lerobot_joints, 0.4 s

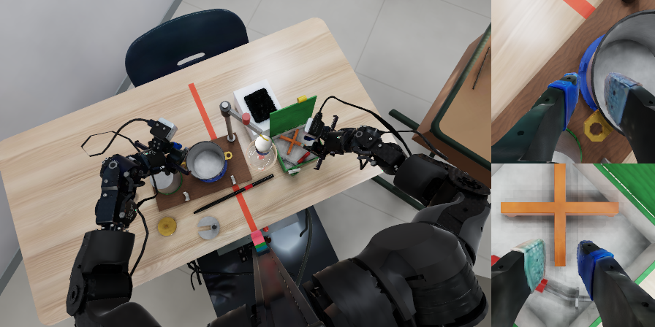R joints 9 56 -43 66 35 30 -5, 266 -254 48, 44 40 -81, 68 -73 1, 20. L joints -44 -32 54 63 -55 -33 44, 370 89 130, 26 -56 -79, -80 -58 15, 19. Camera 144 1 770, 18 -8 -98, -41 -91 0
{"right_j1.pos": 9.0, "right_j2.pos": 56.4, "right_j3.pos": -43.0, "right_j4.pos": 66.4, "right_j5.pos": 34.6, "right_j6.pos": 29.8, "right_j7.pos": -5.0, "right_grip.pos": 21, "left_j1.pos": -44.5, "left_j2.pos": -32.3, "left_j3.pos": 54.1, "left_j4.pos": 63.3, "left_j5.pos": -55.5, "left_j6.pos": -33.2, "left_j7.pos": 43.6, "left_grip.pos": 21}

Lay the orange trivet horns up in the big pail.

{"right_j1.pos": 13.2, "right_j2.pos": 49.9, "right_j3.pos": -45.4, "right_j4.pos": 56.5, "right_j5.pos": 29.4, "right_j6.pos": 31.9, "right_j7.pos": -1.2, "right_grip.pos": 21, "left_j1.pos": -44.5, "left_j2.pos": -32.3, "left_j3.pos": 54.1, "left_j4.pos": 63.3, "left_j5.pos": -55.5, "left_j6.pos": -33.2, "left_j7.pos": 43.5, "left_grip.pos": 22}
